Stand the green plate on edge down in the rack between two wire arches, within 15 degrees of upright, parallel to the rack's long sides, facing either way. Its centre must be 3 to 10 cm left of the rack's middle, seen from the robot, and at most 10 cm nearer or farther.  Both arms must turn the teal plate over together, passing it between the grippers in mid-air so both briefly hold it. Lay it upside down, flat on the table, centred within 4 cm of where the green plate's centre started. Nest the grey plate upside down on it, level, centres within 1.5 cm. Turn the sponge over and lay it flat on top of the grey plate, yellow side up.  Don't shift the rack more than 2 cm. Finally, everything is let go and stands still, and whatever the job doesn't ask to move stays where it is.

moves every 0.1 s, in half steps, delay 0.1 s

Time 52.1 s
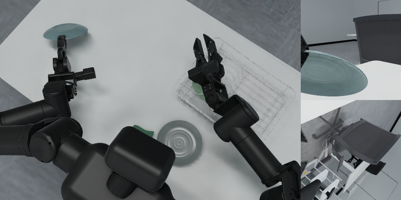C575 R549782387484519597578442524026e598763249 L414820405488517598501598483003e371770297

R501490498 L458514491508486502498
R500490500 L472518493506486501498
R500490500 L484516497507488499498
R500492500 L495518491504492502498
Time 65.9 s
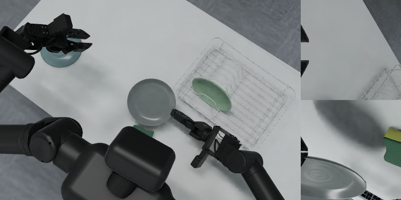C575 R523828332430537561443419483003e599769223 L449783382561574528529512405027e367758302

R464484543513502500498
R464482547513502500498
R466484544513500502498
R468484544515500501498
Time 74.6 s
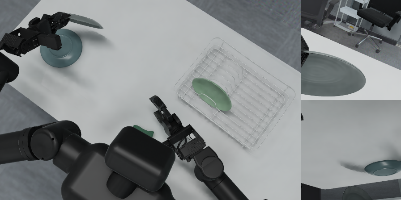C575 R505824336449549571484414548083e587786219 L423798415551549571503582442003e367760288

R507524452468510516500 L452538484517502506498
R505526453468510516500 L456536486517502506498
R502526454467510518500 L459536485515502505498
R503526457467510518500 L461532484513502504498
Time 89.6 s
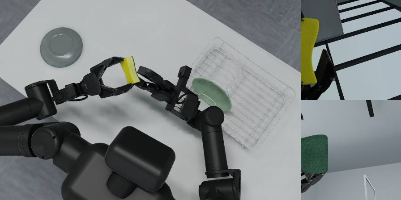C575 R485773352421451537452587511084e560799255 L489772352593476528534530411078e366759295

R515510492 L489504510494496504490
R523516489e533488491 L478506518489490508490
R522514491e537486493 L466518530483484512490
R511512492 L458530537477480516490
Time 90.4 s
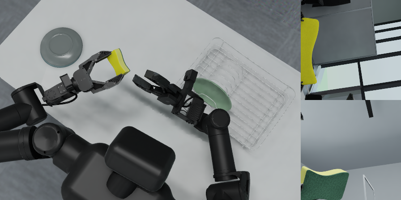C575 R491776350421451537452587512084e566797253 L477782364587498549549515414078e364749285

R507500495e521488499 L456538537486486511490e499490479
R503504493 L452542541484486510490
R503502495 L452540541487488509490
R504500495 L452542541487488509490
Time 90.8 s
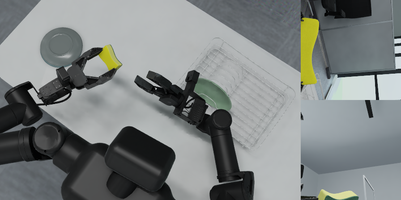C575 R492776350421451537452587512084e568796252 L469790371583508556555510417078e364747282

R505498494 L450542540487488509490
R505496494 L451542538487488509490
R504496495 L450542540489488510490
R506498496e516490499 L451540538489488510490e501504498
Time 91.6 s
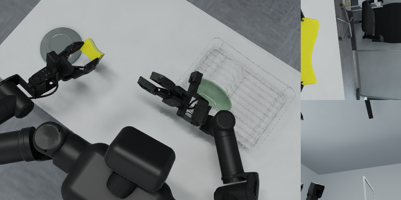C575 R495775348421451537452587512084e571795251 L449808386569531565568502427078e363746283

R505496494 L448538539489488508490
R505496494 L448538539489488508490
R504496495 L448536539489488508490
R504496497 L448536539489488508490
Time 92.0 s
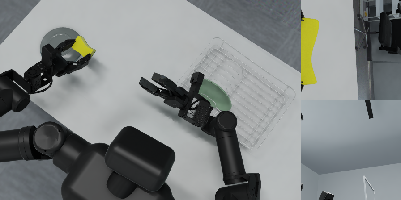C575 R496774347421451537452587511084e572794250 L439816393562540567574500432078e363745287

R504494497 L448536539489490508490e502514514
R504494497 L446536539489488508490e501514516
R502494496 L447534541489486508490
R502494496 L451534537489488508490
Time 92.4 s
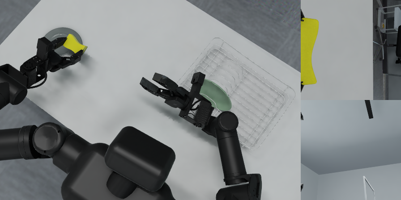C575 R497774347421451537452587511084e573794250 L427826400552552568580498440078e363747291

R504494497 L452534535488488507490
R504494497 L448538535487488509490
R503494499 L461526530492490507490
R503494499 L462526528490488506490
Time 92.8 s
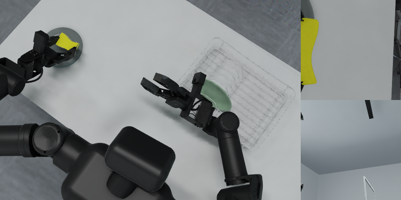C575 R498773347421451537452587511084e573794249 L419834405545560567584498446078e364747297

R503494499 L458536528485486508490
R501492498 L455540529484486510490
R501492498 L462534528486486511490e508510535
R501494498 L473532520487486509490e509510531
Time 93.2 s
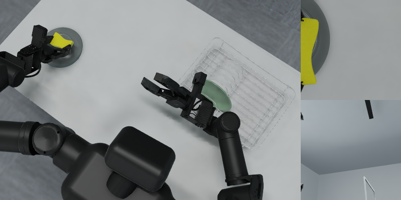C575 R498772346421451537452587511084e574794249 L410842409534570563589498454078e365747303

R501494498 L483528516488486507490
R500492500 L490524511488488507490
R502494501 L494520508490490506490
R500496500 L497510507496496505531
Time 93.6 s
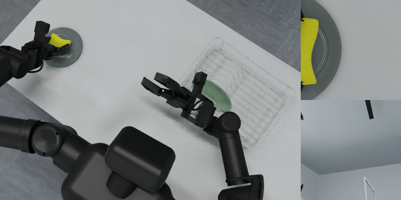C575 R498771346421451537452587511084e574793249 L406848412524577559593500463078e367748309

L498502504499500502531
L500498504500500500525
L500498504501498498510
L500498504
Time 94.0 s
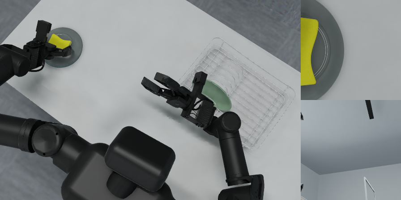C575 R498770346421451537452587511084e574793249 L406849412522579558593500464109e367748311

L498498504
L498496504
hold
L500494500
L498490495
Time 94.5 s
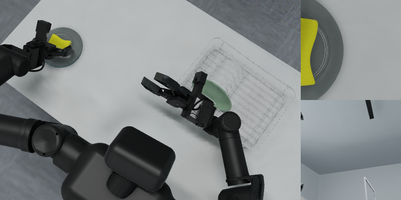C575 R498770346421451537452587511084e574793249 L406849412522578558594500465108e367748310

L496478485
L493468477
L491452473
L491440472
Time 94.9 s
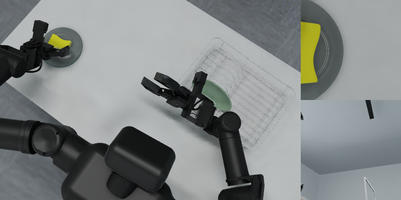C575 R498770346421451537452587511084e574793249 L405844409522578558594500465108e366747306

L496460485
L497466488
L498464481
L498464486
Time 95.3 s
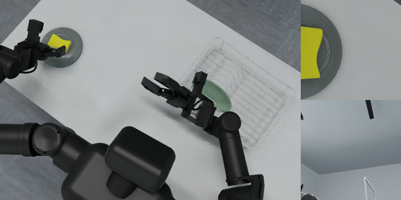C575 R498770346421451537452587511084e574793249 L403835406522578558594500465108e364745299

L499470488
L499476488e500504482
L500478491e499504484
L504478497
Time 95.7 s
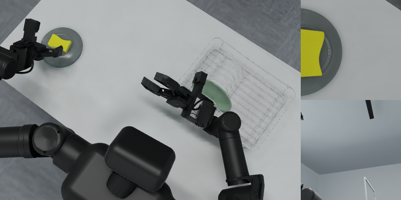C575 R498770346421451537452587511084e574793249 L402829403521578558594500465108e363744294

L503486499
L502490496
L503490495
L503488495
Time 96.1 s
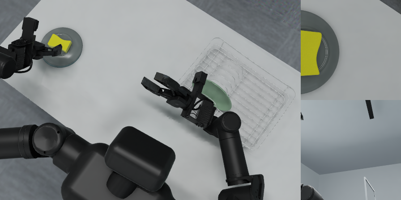C575 R498770346421451537452587511084e574793249 L402827403522578559594500465108e363744293

L500490496
L500490496
L502494496
L502498496
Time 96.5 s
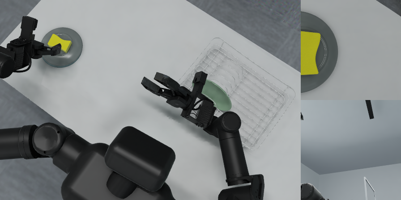C575 R498770346421451537452587511084e574793249 L402824403522578559594500465108e363744292

L502500496
L503502495
L503502495
L502502496
hold
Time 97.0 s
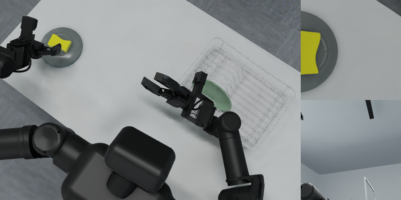C575 R498770346421451537452587511084e574793249 L402824403522578559594500465108e363744292

hold
hold
hold
hold
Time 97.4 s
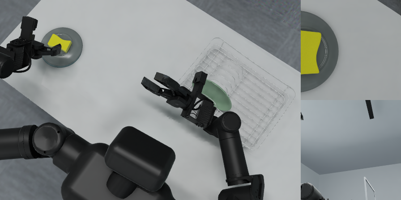C575 R498770346421451537452587511084e574793249 L402824402522578558594500465108e363744292

hold
hold
hold
hold
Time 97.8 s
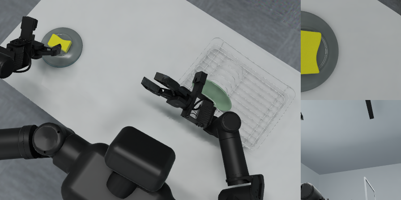C575 R498770346421451537452587511084e574793249 L402824402522578558594500465108e363744292

hold
hold
hold
hold
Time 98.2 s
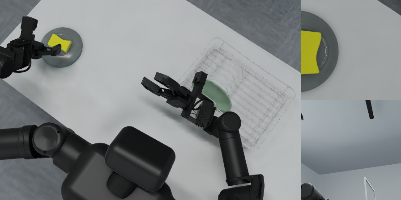C575 R498770346421451537452587511084e574793249 L402824402522578558594500465108e363744292

done
